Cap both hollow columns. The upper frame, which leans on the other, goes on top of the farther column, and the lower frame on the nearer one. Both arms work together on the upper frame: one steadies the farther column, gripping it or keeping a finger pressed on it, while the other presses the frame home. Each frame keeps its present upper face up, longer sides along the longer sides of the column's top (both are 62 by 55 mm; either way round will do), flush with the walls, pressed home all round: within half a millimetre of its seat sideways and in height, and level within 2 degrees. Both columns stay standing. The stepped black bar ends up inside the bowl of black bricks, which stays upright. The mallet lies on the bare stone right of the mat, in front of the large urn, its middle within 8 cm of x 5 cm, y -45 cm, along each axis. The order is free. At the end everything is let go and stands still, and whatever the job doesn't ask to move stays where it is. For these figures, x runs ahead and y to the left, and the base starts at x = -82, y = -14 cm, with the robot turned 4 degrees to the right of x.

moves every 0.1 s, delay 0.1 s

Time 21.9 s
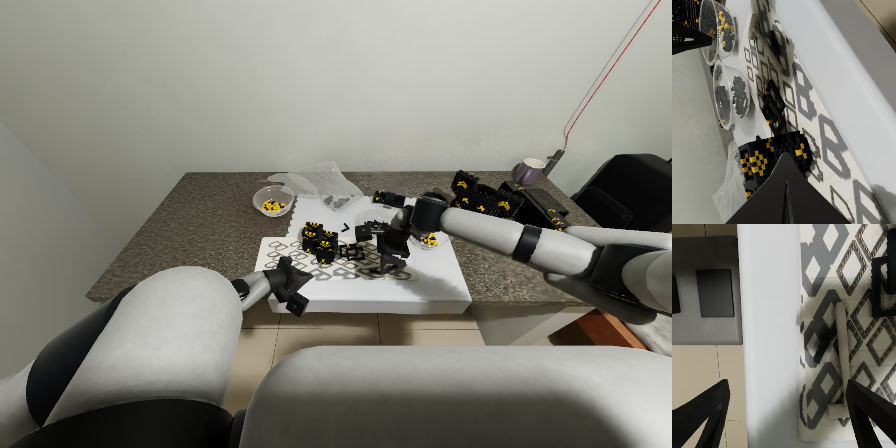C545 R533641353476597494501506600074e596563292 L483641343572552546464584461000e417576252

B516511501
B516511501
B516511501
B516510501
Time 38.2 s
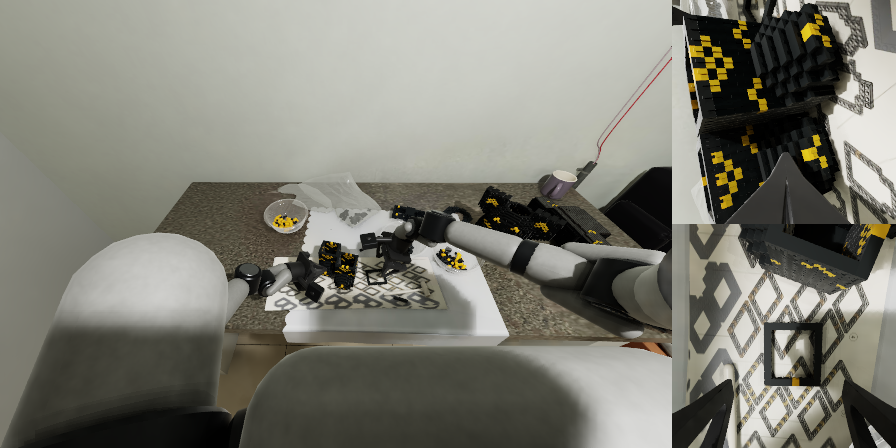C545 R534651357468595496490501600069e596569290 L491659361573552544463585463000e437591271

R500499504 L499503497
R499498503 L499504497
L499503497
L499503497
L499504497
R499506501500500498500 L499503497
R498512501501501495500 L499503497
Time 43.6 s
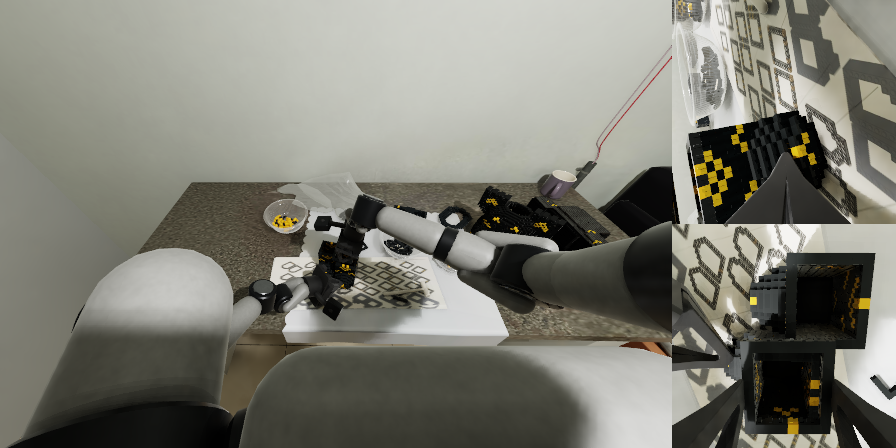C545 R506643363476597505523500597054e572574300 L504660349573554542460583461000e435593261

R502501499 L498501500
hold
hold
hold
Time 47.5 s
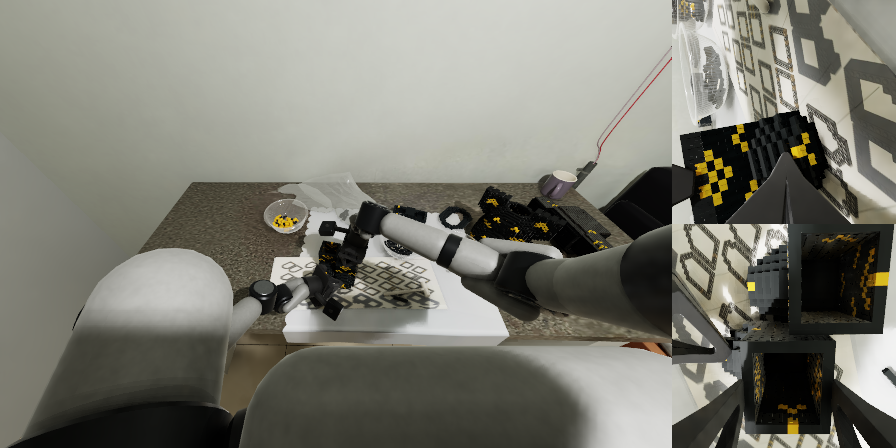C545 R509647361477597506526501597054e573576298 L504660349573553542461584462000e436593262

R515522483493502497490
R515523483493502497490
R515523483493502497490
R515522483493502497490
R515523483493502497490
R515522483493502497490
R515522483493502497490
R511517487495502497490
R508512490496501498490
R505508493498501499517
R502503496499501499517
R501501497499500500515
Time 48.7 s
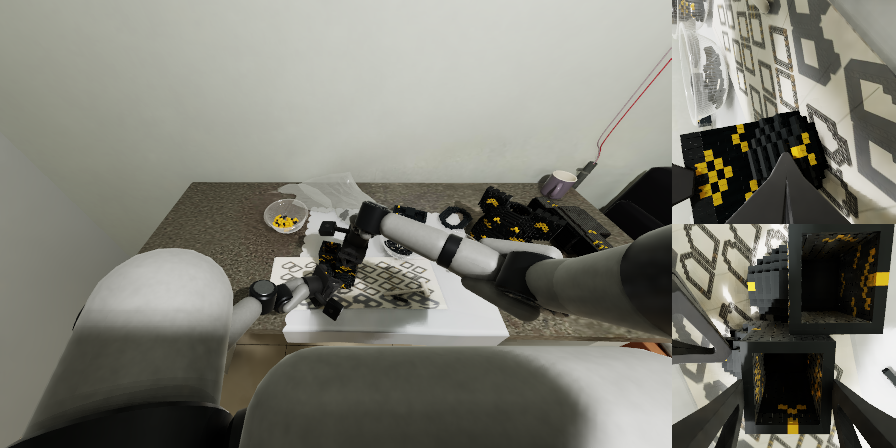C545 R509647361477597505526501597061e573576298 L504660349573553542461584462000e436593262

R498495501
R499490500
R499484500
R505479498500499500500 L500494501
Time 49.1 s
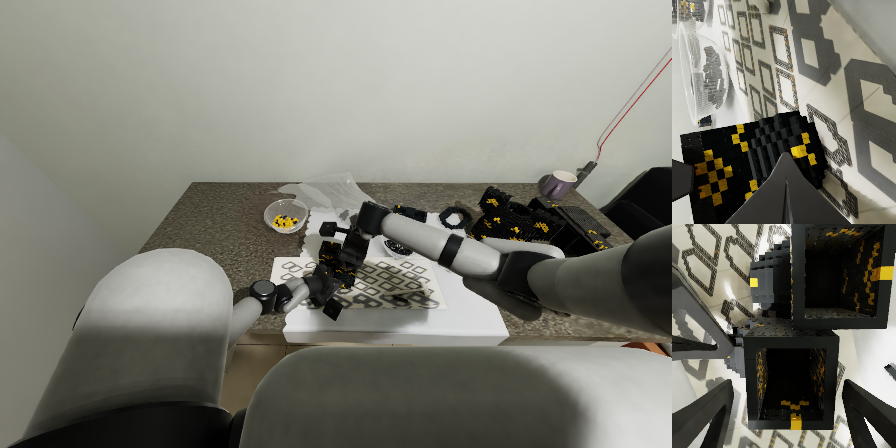C545 R509646361477597506526501597069e574575298 L504660349573553542461584462000e435593261

R512479495499498499500 L501490502
R528489491498495498493 L497481499
R540496489498493498493 L494472497
R554501485499491497488 L484466496
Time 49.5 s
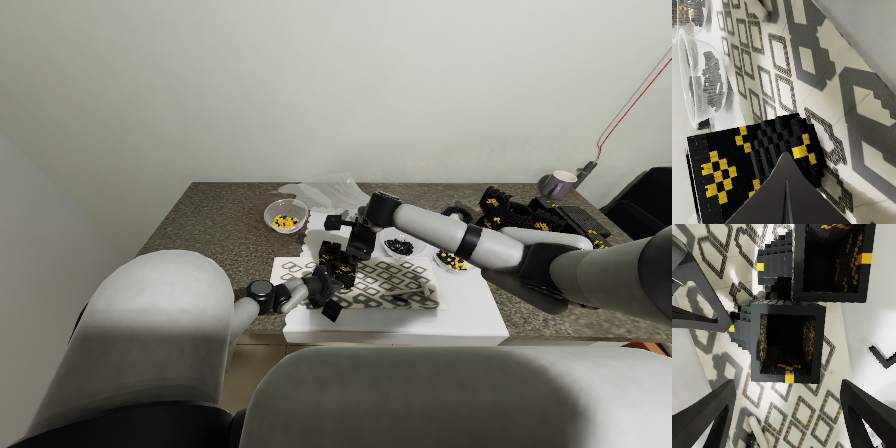C545 R515638359478597505521499598064e582570298 L504657346573555541460583461000e433591260

R562502483499489496492 L477466493
R567501482498488496488 L472468492
R570499482499488495492 L475469491
R564500482499489495489 L482474494
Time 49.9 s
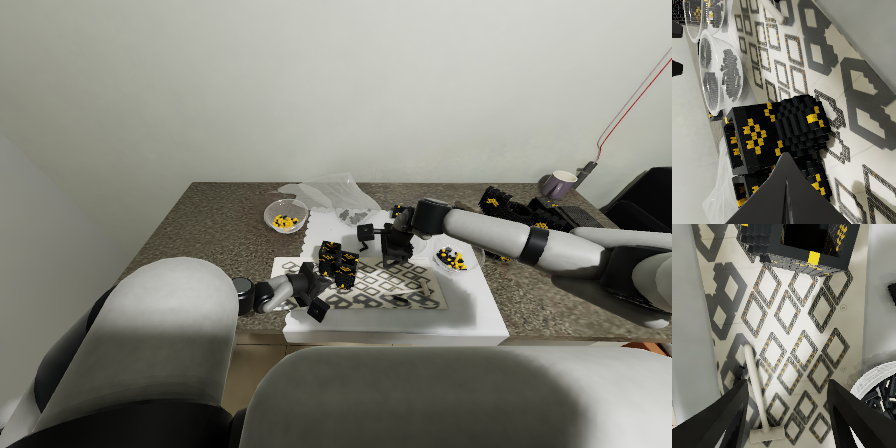C545 R539639354481598502503498600048e600561290 L495647341573555540460583461000e423583255

R557500483498490496493 L488478498502499498500
R546500486499492497493 L495484502502499497500
R537499489499494498500 L501487504502500497500
R524506494499496499500 L503489505502499498500
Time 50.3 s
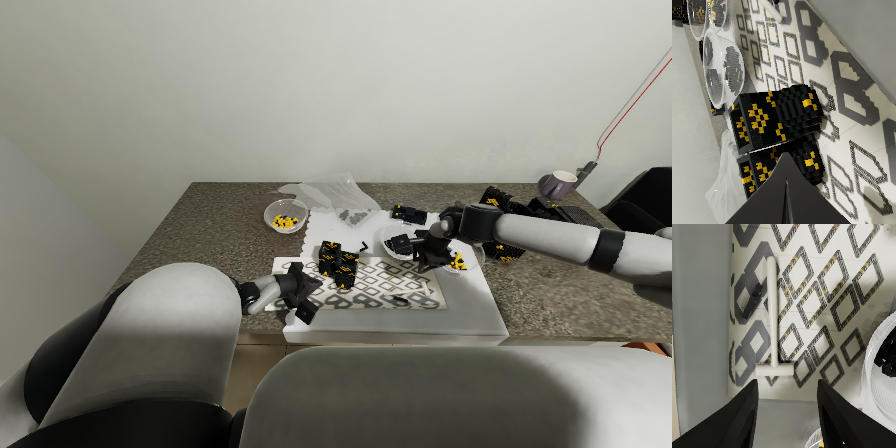C545 R559639348485599500489498599036e611552281 L490643339573556540459582461000e417576253

R515512497 L503489506502499498500
R506518497 L503489506502500497500
R502519498 L503489506502500497500
R499511501 L502491505
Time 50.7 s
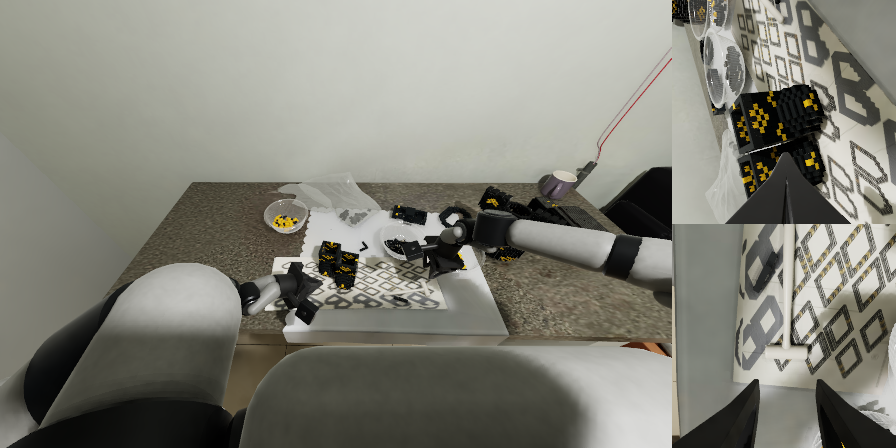C545 R565643346486599498486500599036e613551279 L490643339573555541460583461000e417576253

R499504501 L501494503
R500500502 L501495502
R500500503 L501496502
R501500503 L501498501
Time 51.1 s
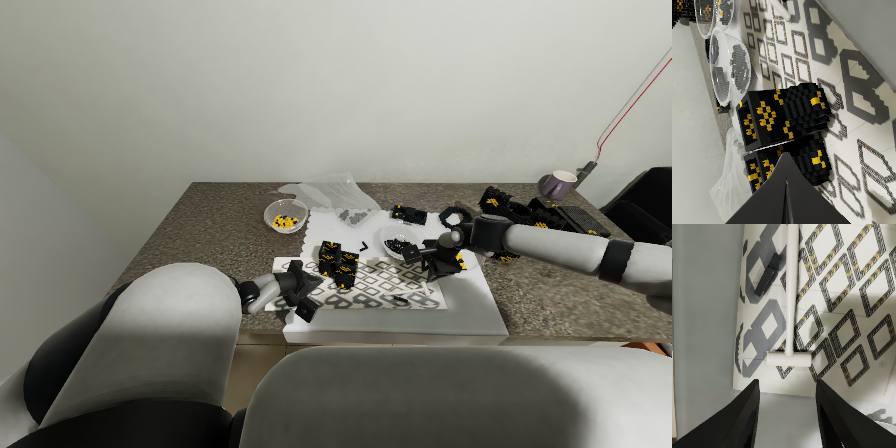C545 R565645345486599497486501599036e612553279 L490642340573554542461583461000e417576253

R501500503
R501499502
hold
hold
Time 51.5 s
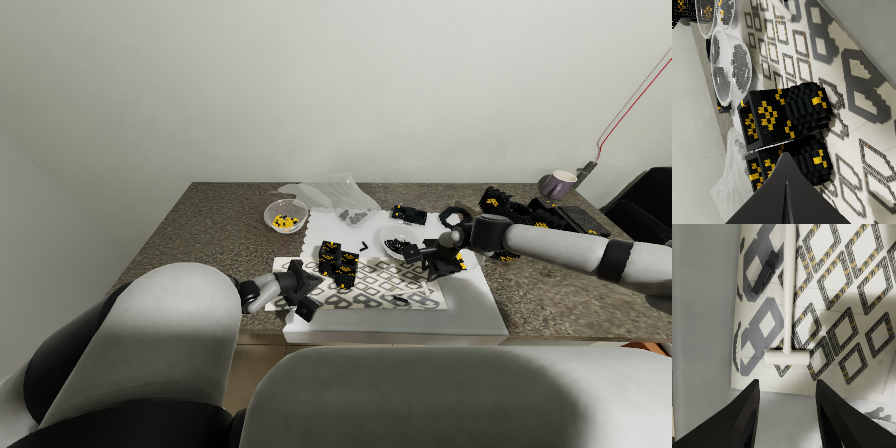C545 R565645346486599498486501599036e611554279 L490641340573554542461584461000e417576254

R497507500
R495515500500501499500
R491527498500502499500
R489536497500503500500
R492538495
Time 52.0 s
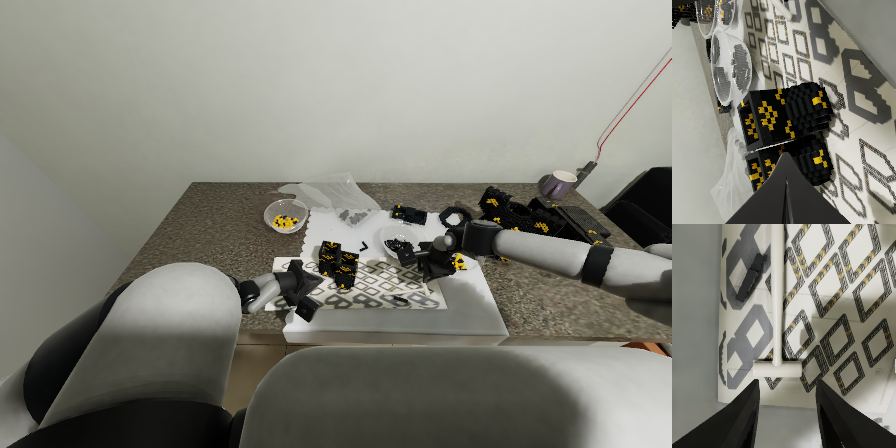C545 R563652347487599500488498599036e609558280 L490641340573554542461584461000e417576254

R496535496
R498525499
R498517499
R497509499
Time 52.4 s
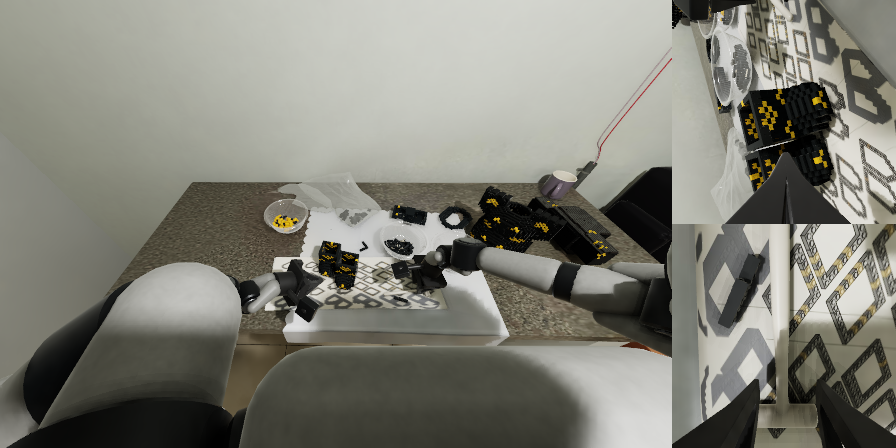C545 R562665346487599499489499599036e605566281 L490641340573554542461584461000e417576254

R499503499
hold
hold
hold
R500500500500500500464
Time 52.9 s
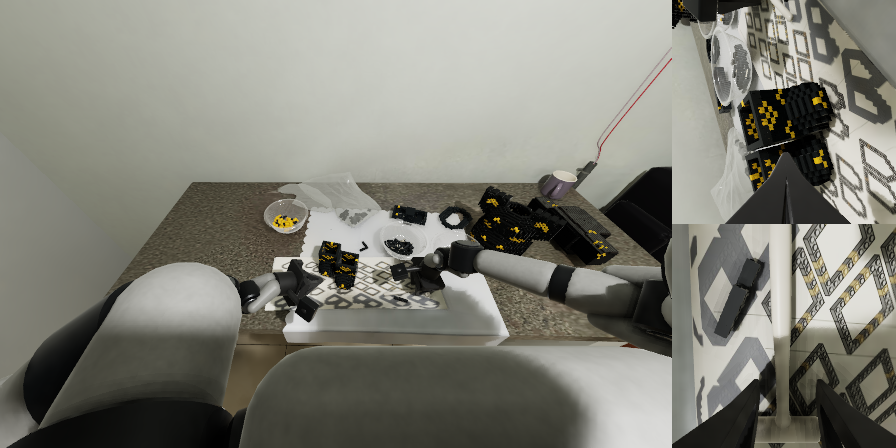C545 R562666346487599499489500599036e605567281 L490641340573554542461584461000e417576254

R500500500500500500464
R500500500500500500480
R500500500500499500493
R500500500500500500493
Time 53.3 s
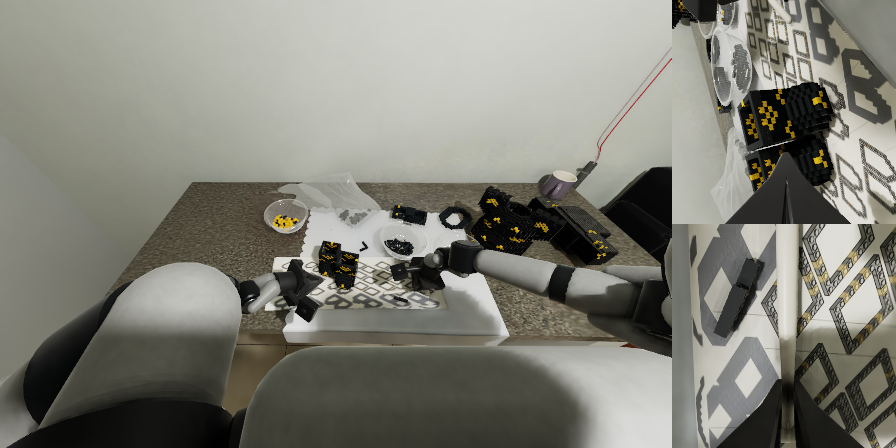C545 R561666346487599499489499599007e605567281 L490641340573554542461584461000e417576254

R501500500500500500493
R500493500
R501487499
R499475499
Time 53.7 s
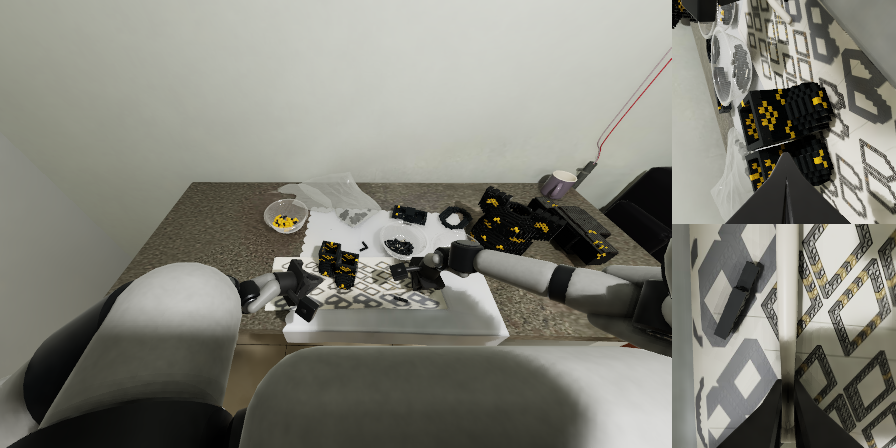C545 R561665346486599500488499599007e605566281 L490641340573554542461584461000e417576254

R502467499
R510462498499501499493
R517462496498502499493
R535475494498508499493
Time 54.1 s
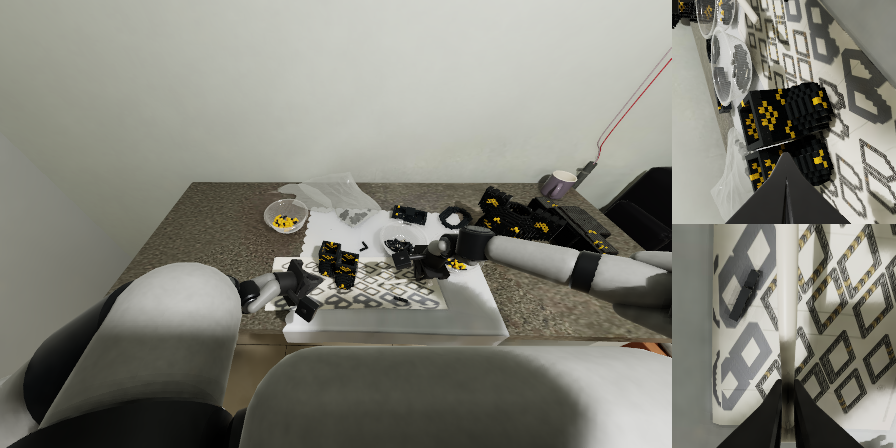C545 R561652347486599501489497599007e609559280 L490641340573554542461584461000e417576254

R547487494498513499493
R561497493498516499493
R566501491499517500493
R570503491499517499493
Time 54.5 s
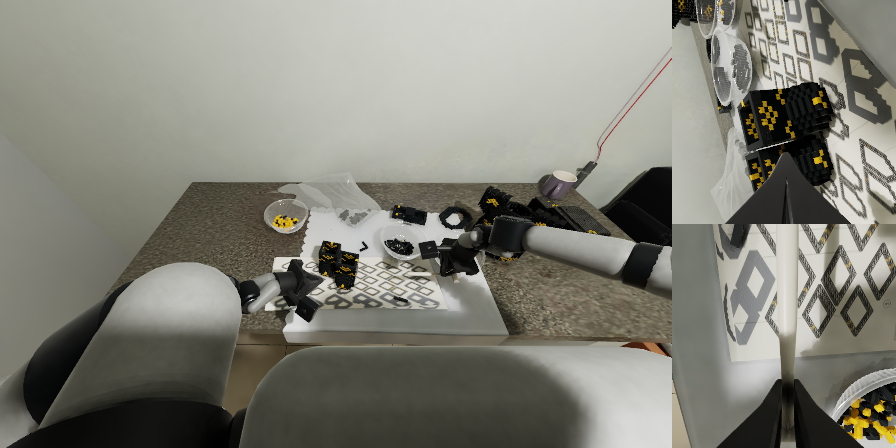C545 R580646346486599502507499600007e615550274 L490641340573554542461584461000e417576254

R570502491499517499493
R568501492499517500493
R569501492499518500493
R569501492499518499493
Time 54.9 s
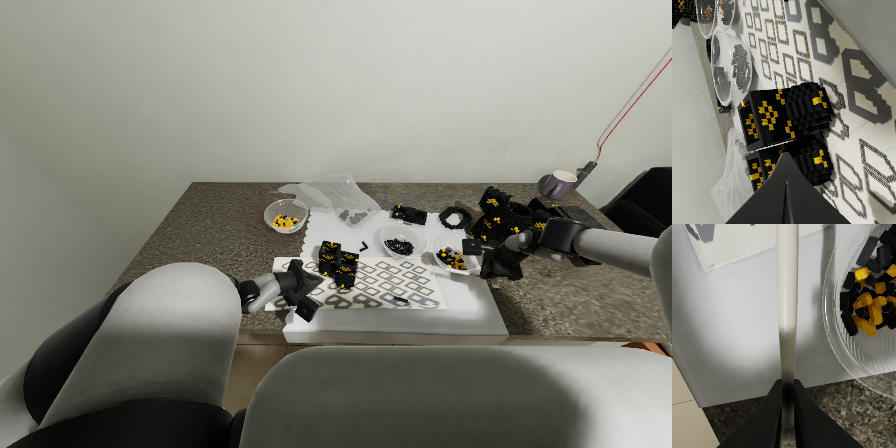C545 R608646344487599505531499595007e619545269 L490641340573554542461584461000e417576254

R567501492499517500493
R565501493499516500493
R563501492499516500493
R552502491499514502493
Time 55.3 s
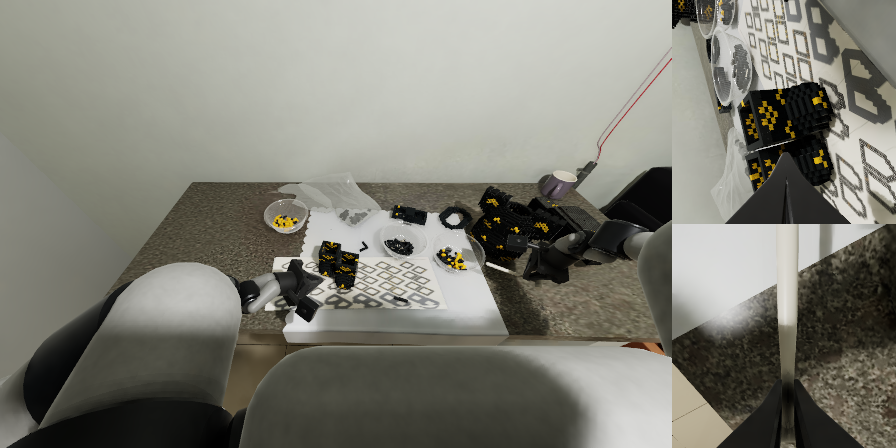C545 R638645343492599510554496584007e620546268 L490641340573554542461584461000e417576254

R542504493499512503493
R530509495498511503493
R523512496498509502493
R511521497499504502493
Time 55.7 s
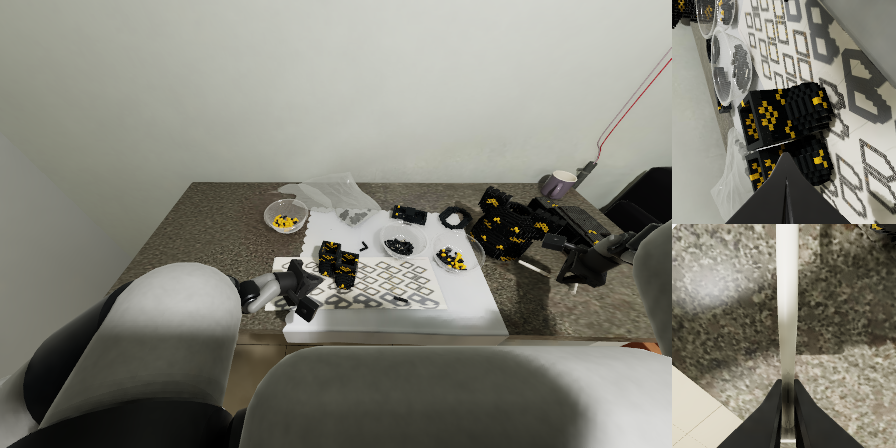C545 R658646341493599511569497572007e619551270 L490641340573554542461584461000e417576254

R505528497
R497535497
R492537498
R489531500
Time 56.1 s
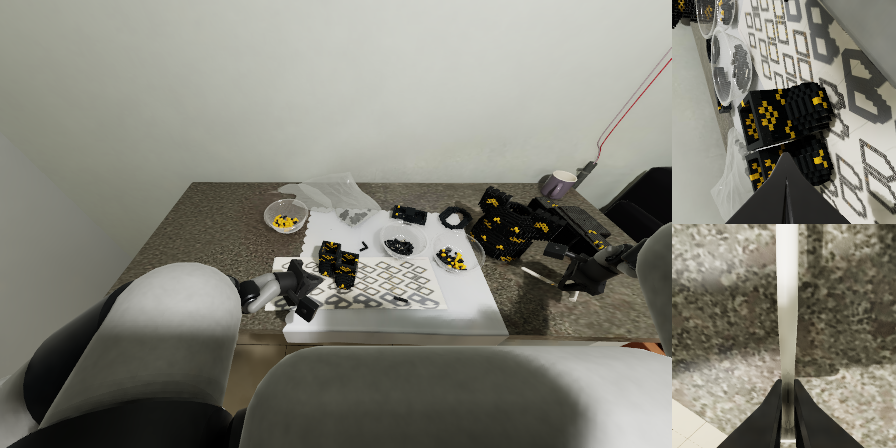C545 R663656340494599511571496571007e614561275 L490641340573554542461584461000e417576254

R489523500
R491516502
R493514501
R491512498
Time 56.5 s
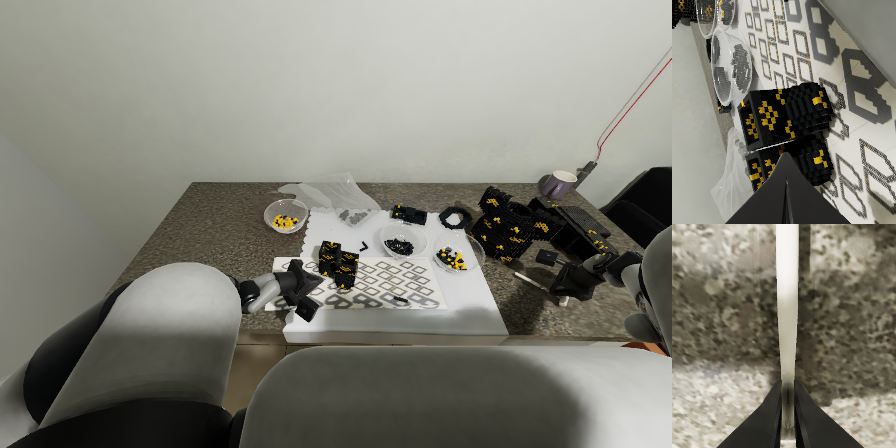C545 R662663341493599512571496570007e607570281 L491641340574553542461584462000e417576254

R493509497 L498502501
R498503498 L497503501
hold
hold
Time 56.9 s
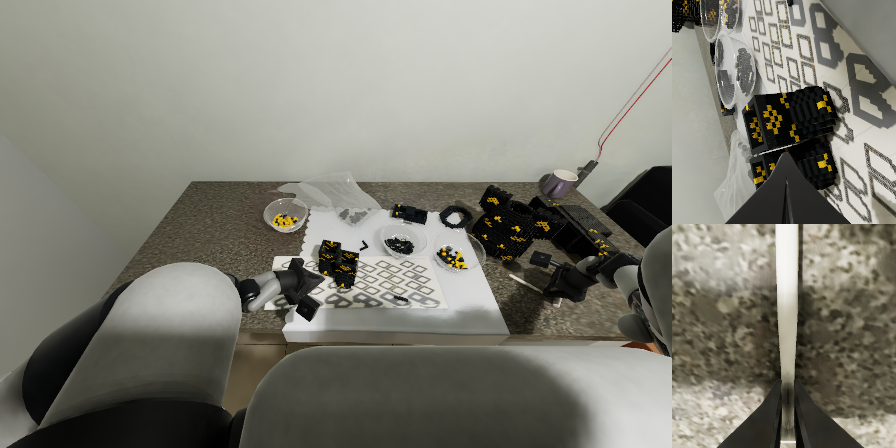C545 R659665341491599511570499572007e606571281 L491639340574552541462584462000e417575254

R500500499500500500527
R500500500500500500527
R502500500500500500520
hold
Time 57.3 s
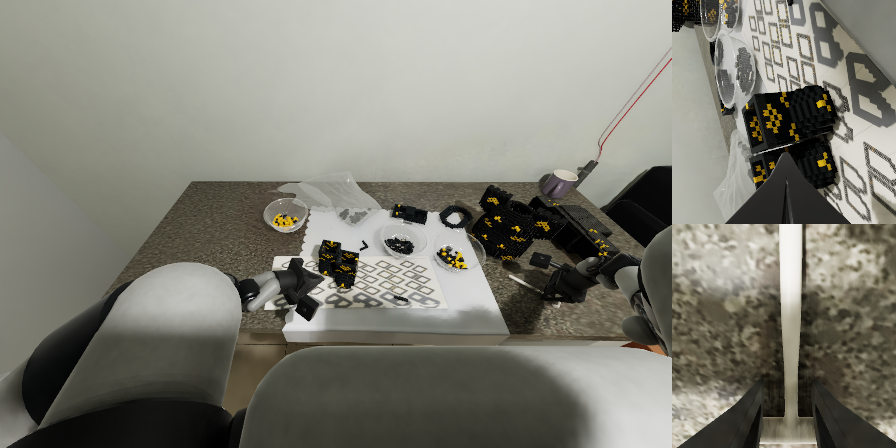C545 R660665341491599511570499571031e607571281 L491639340574553541462584462000e417575254

R496503500
R495504499
R498502500
R500493500
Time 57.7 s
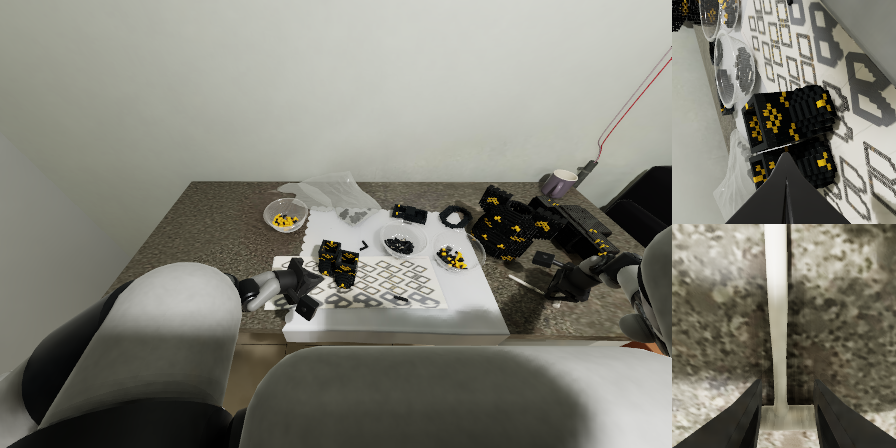C545 R661665341492599511570498571033e607570280 L491639340574553541461584462000e417575254

R500486500
R510470500501502497500
R515455504502502496500
R506452504502498497500
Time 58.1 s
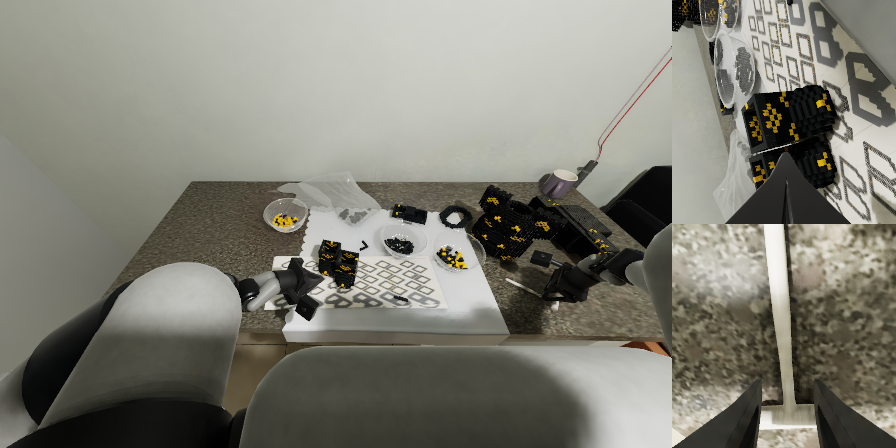C545 R656660339487599508570503572033e612562277 L491639340574553541461584462000e417575254

R498454504502495497500
R478471501501485497505
R464483501501476497505
R449491503502471499506
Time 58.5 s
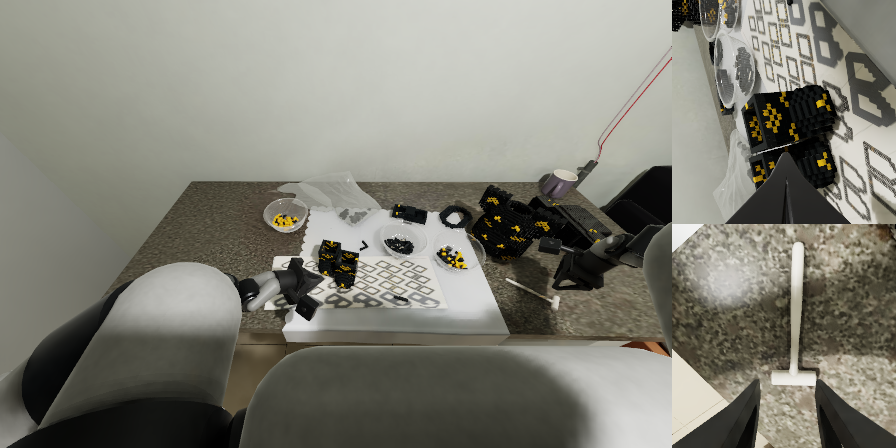C545 R650646339489599507558501581036e619547269 L491639340574553541461584462000e417575254

R444494503502470499500
R443495503502469499506
R445492506502469499500
R443493506502469499506
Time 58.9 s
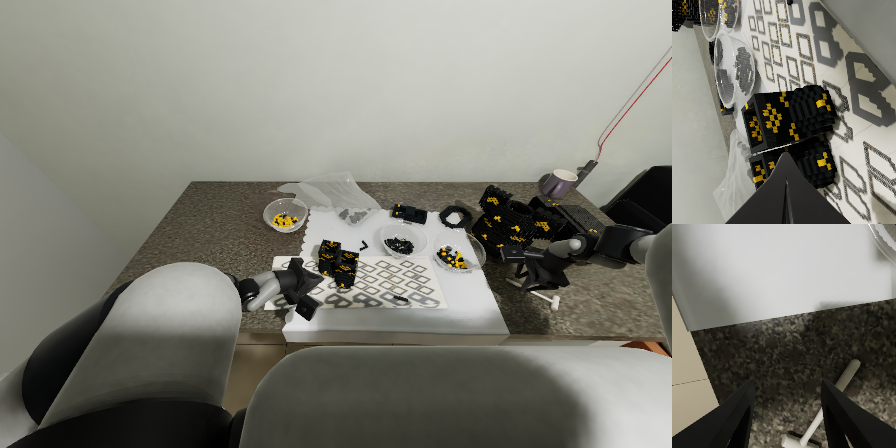C545 R624645339485599501518501598043e620542267 L491639340574553541461584462000e417575254

R440494504502469499500
R440496502501469500506
R438496503501469500500
R437495504501469500506
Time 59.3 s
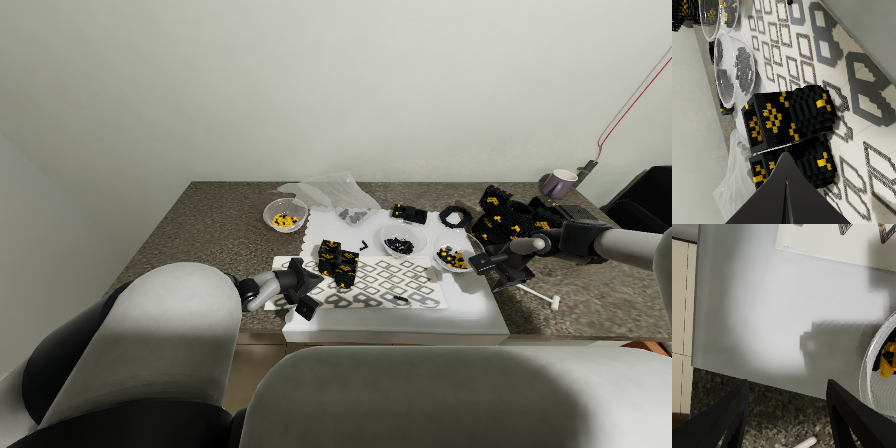C545 R601643339487599496474500597050e620542268 L491639340574553541461584462000e417575254

R436496504501468501500
R437496505502468500506
R436496504502468500500
R438495504501470501505
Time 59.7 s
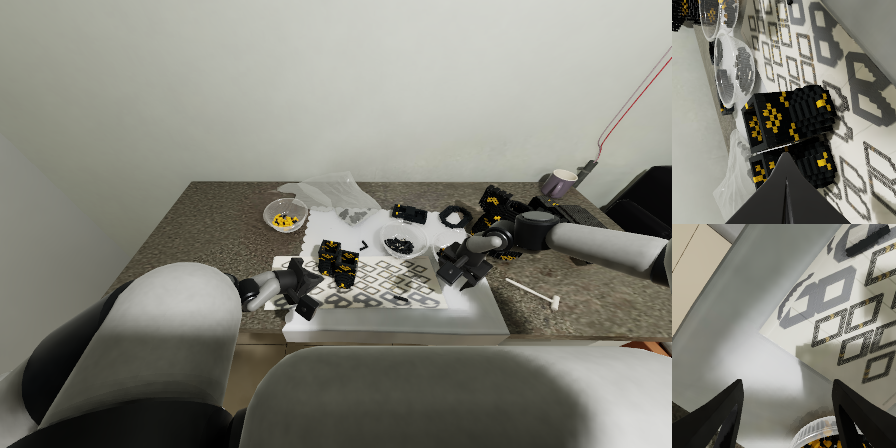C545 R575643338490599490434500575057e616548273 L491639340574553541461584462000e417575254

R443495505501473501500
R455497506502478500500
R464499505502482500500
R478506505501489499500
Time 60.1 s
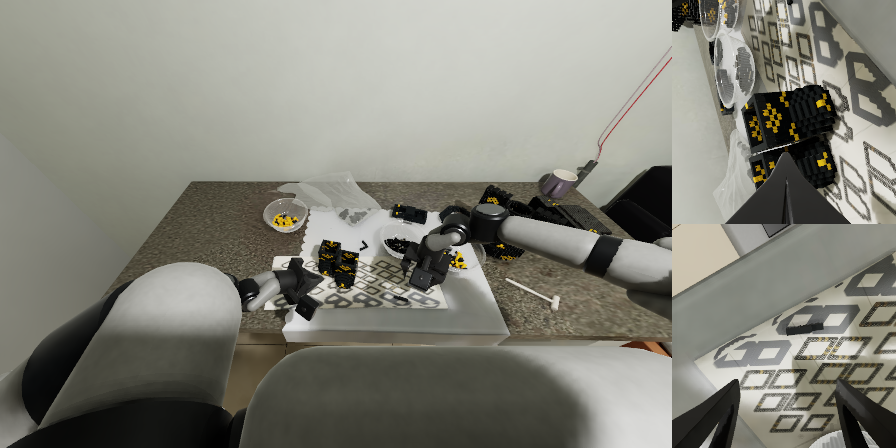C545 R553641338491599487411498546061e610557281 L491639340574553541461584462000e417575254

R487511505501494499500
R496516504501497499500
R498518502
R500512502
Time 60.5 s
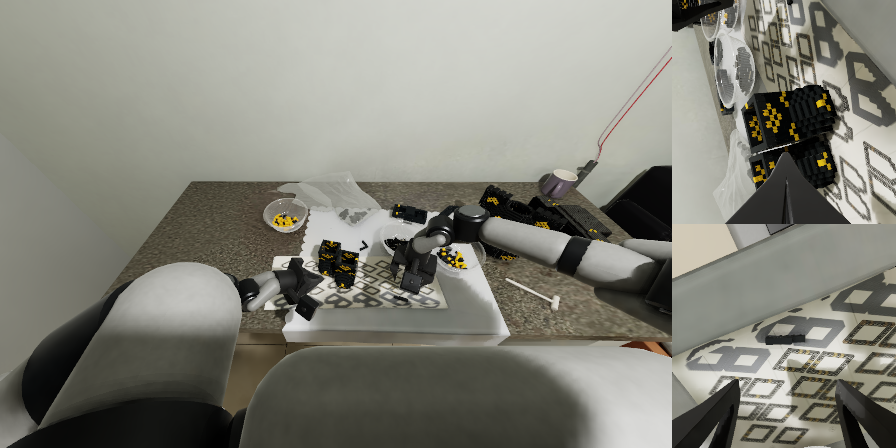C545 R549646339494599487408500539061e606561284 L491639340574553541461584462000e417575254

R499504503
R499500504
R500499505
R500499505
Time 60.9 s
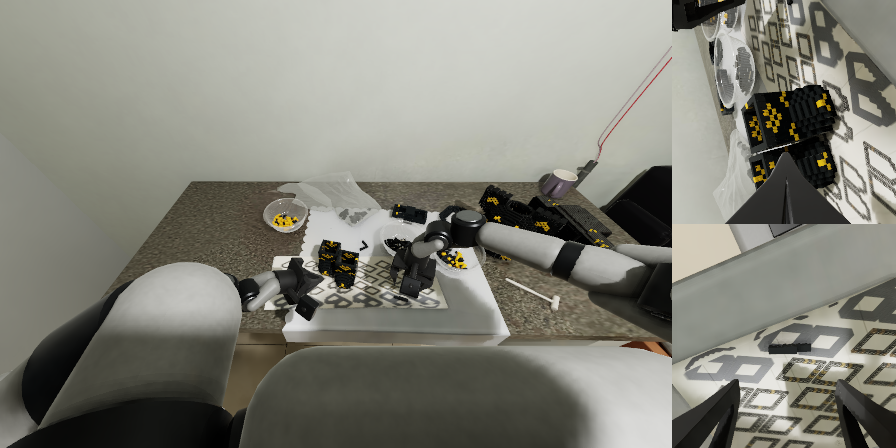C545 R549648338495599486408501538061e605563284 L491639340574553541461584462000e417575254

R500499505
R500500503
R500500503
R500500502
hold
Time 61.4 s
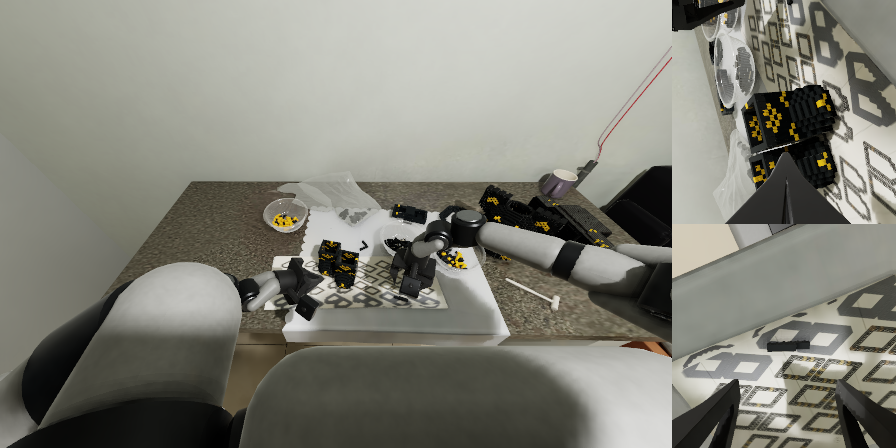C545 R549648338495599487408500538061e605563284 L491639340574553541461584462000e417575254

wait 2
R499507501500499500500
R499513500500497500500
R498524499500496500500
R497532497500496501500
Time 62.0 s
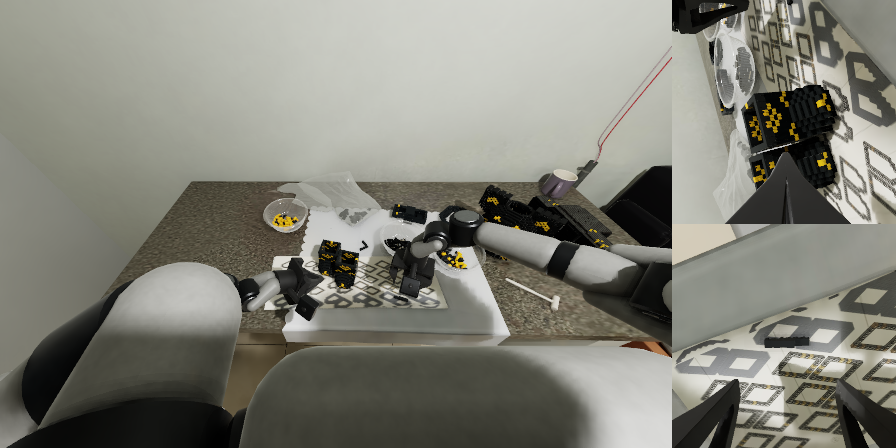C545 R549651340495599488407500536061e604564285 L491639340574553541461584462000e417575254

R497533496
R497528497
R498521498
R498517498
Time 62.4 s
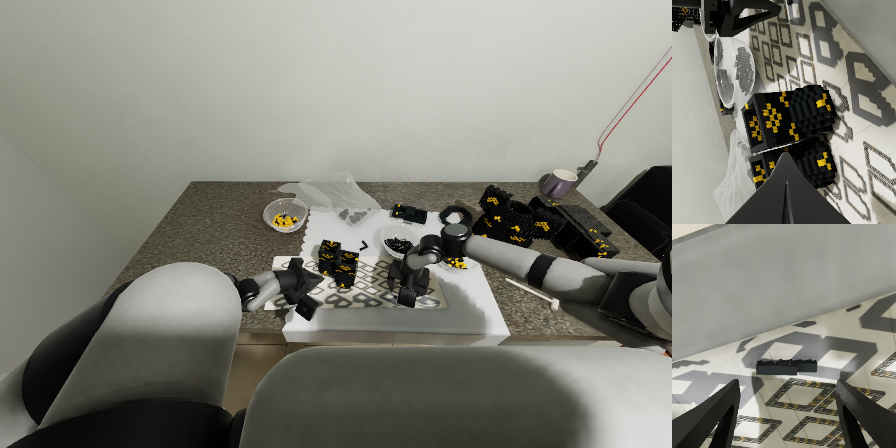C545 R549662340495599488406499533061e600570285 L491639340574553541461584462000e417575254

R498510498
R499505498
R499502499
R500502498
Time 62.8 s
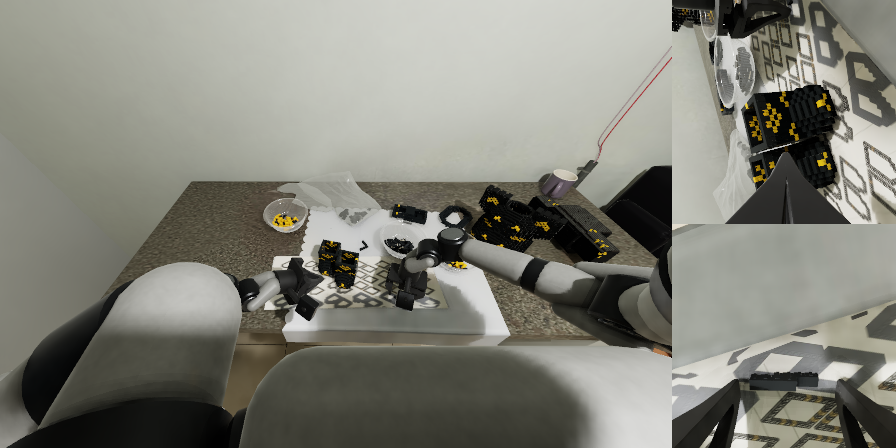C545 R548665340495599488406499533061e598572286 L491639340574553541461584462000e417575254

R500502498
R501502498
R500502498
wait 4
R500501500500500500460
R500501500500500500460
R500501500500500500460
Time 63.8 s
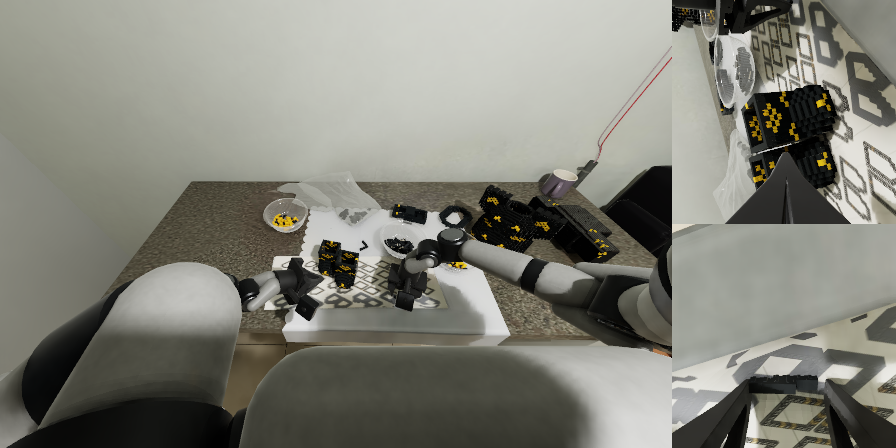C545 R548665339495599488406499533042e598572286 L491639340574553541461584462000e417575254

R500501500500500500462
R500501500500500500462
R500501500500500500462
R500494500
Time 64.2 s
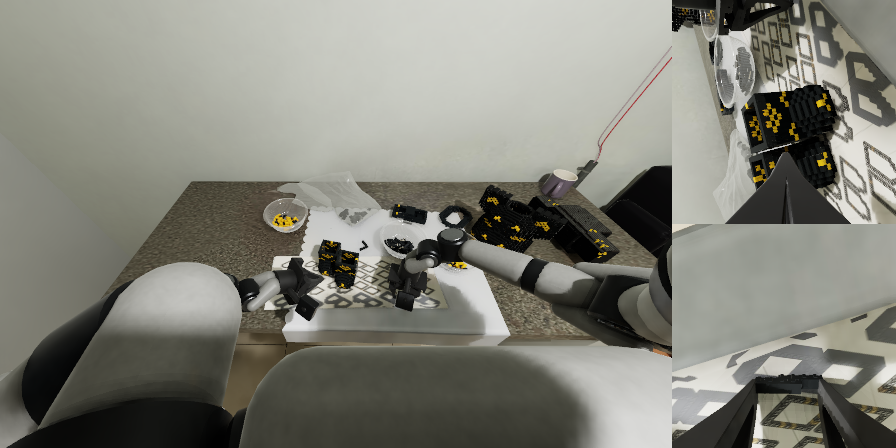C545 R548665339495599488406499533038e598572285 L491639340574553541461584462000e417575254

R500487500
R500475500
R504467502
R506460508
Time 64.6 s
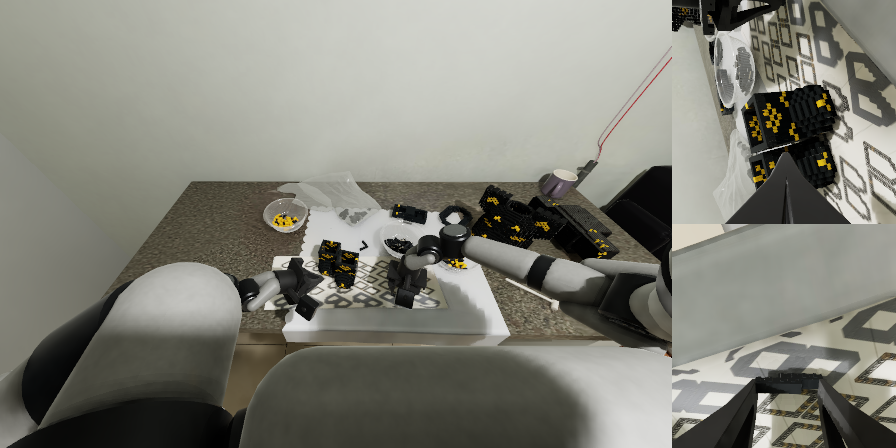C545 R546658339492599488406497533038e600569285 L491639340574553541461584462000e417575254

R507458512
R507469517502512499490
R506481520504524500490
R508493521504529501490
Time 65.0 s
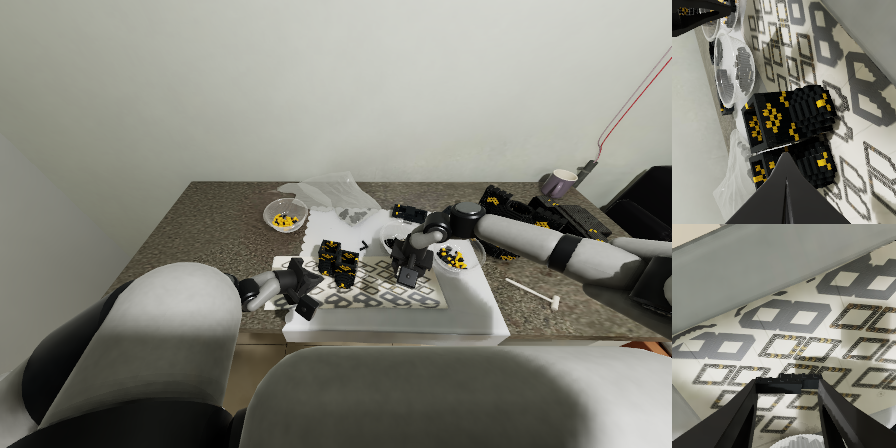C545 R547644345491599492410496544038e605562285 L491639340574553541461584462000e417575254

R508498522504529502490
R506499526504529503490
R504498528505529503490
R503499528505529503490
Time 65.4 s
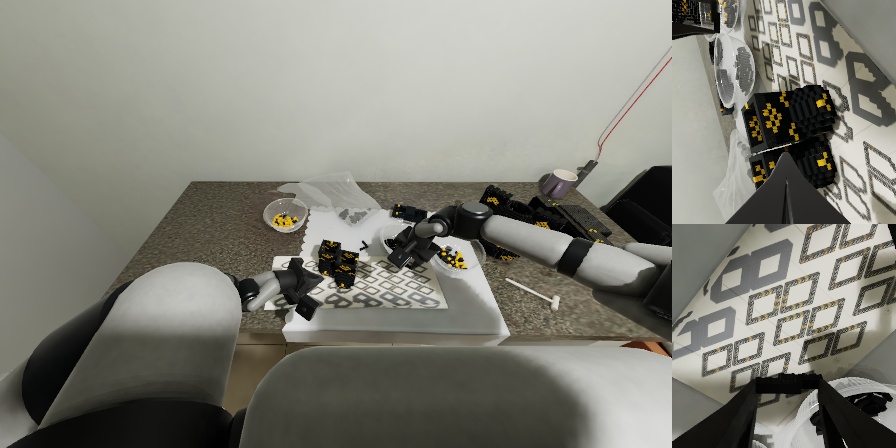C545 R552642356489599502437491577038e606563283 L491639340574553541461584462000e417575254

R500499527505528504490
R499499528505528504490
R501499529505529504490
R500499530505529504490
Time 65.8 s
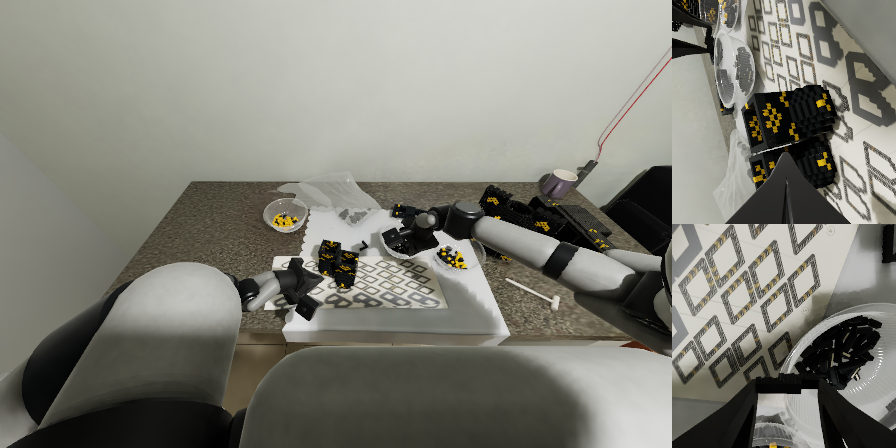C545 R555642367489598515475482595038e603568284 L491639340574553541461584462000e417575254

R502501529504529503490
R501501528505528503490
R500501528505527503490
R500506522504521503490
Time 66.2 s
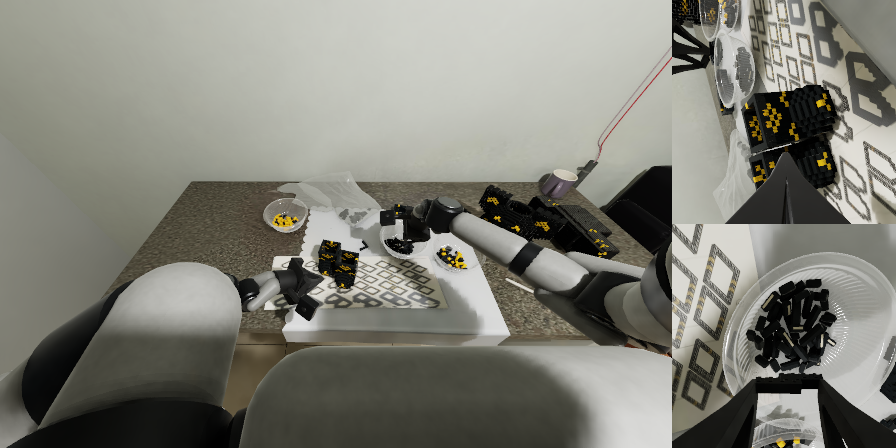C545 R557642379494596526517475595038e595575288 L491639340574553541461584462000e417575254

R498509517503516503490
R499521511501509501490
R498530509
R497530505
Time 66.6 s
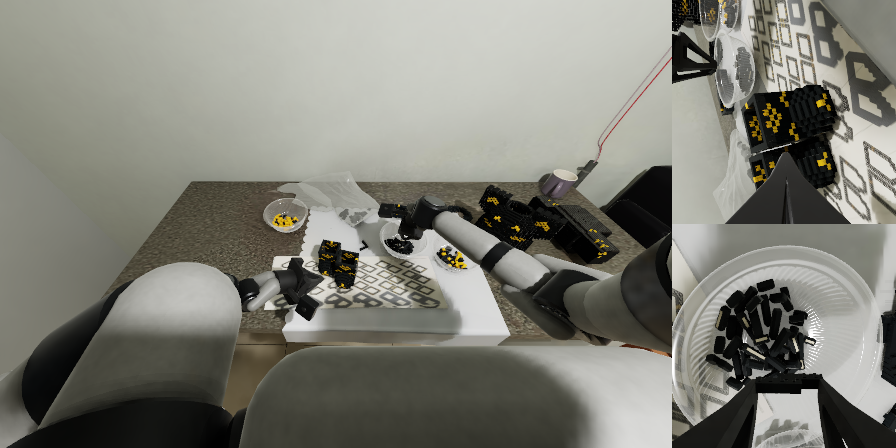C545 R558649386498595530536473589038e585580291 L491639340574553541461584462000e417575254

R497524504
R498517503
R498513502
R498508501
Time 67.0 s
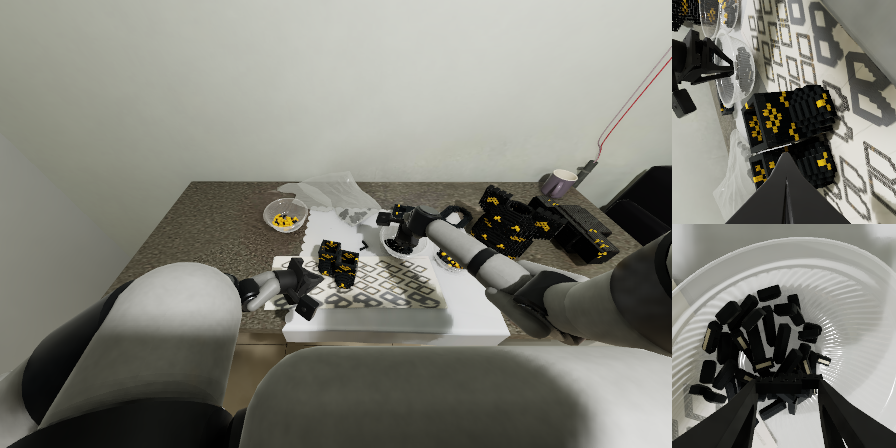C545 R557656387498595530536473589038e581582292 L491639340574553541461584462000e417575254

R499503501
R500503499
R500503498
R500503498
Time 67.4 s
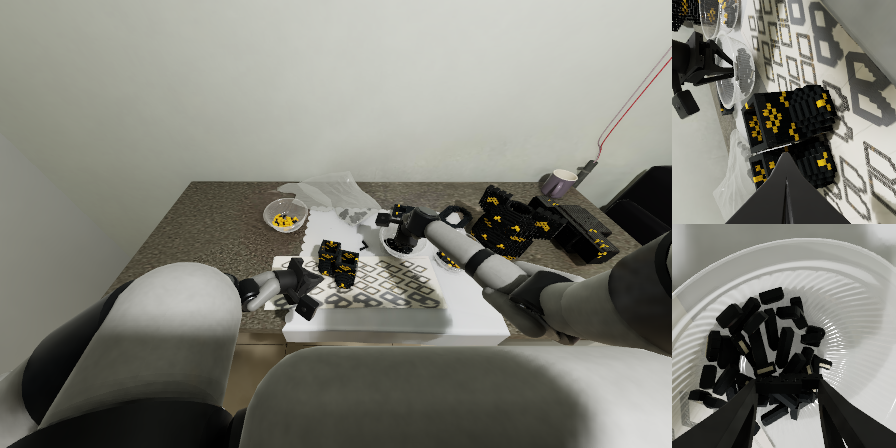C545 R557657388498595530536472589038e580582292 L491639340574553541461584462000e417575254

R500503499
R500503499
R500503498
R500502498
R500502499
R499501499500499501516
R500500499500500500516
